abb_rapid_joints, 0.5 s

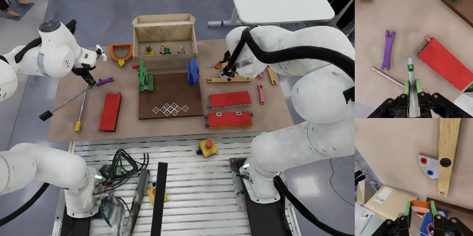R joints 2 -10 14 -152 82 163 35, 484 -280 93, 45 40 -80, -89 13 -44, 39. L joints -17 -23 9 -151 4 131 42, 400 348 118, 1 -1 -100, -78 -62 0, 12. Camera -193 -21 939, 43 -2 -90, -7 -100 -1
T_ROB_R: MoveAbsJ [2.0,-10.0,14.1,-151.7,82.3,162.6,34.7], vmax, fine, tool0;
T_ROB_R: g_MoveTo 38.9;
T_ROB_L: MoveAbsJ [-17.3,-23.2,9.4,-150.9,4.5,131.4,41.8], vmax, fine, tool0;
T_ROB_L: g_MoveTo 12.2;

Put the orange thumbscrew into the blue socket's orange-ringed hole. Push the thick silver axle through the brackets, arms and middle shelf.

T_ROB_R: MoveAbsJ [4.5,-12.4,15.6,-153.3,83.4,162.1,30.1], vmax, fine, tool0;
T_ROB_R: g_MoveTo 0.0;
T_ROB_L: MoveAbsJ [-23.1,-23.5,7.1,-147.7,2.8,127.5,49.4], vmax, fine, tool0;
T_ROB_L: g_MoveTo 0.0;
